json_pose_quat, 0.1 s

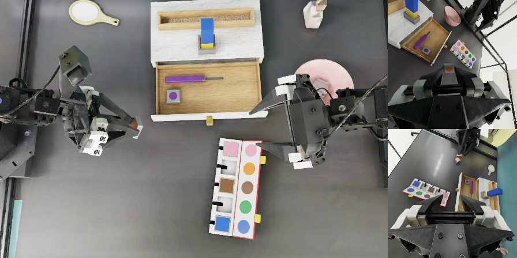R -5 -100 169, -1 78 -63, 95 20 24, 49. L 5 142 127, 1 -80 -60, -76 -39 52, 32. Camera -164 -9 804, 23 4 -97, 3 -100 -4
{"right": {"position": [-0.005, -0.100, 0.169], "rotation": [0.256, -0.528, -0.731, -0.348], "gripper": 0.049}, "left": {"position": [0.005, 0.142, 0.127], "rotation": [0.405, 0.813, -0.372, 0.192], "gripper": 0.032}}

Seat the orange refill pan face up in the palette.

{"right": {"position": [-0.006, -0.096, 0.171], "rotation": [0.272, -0.492, -0.728, -0.392], "gripper": 0.050}, "left": {"position": [0.006, 0.108, 0.149], "rotation": [0.467, 0.782, -0.350, 0.218], "gripper": 0.021}}
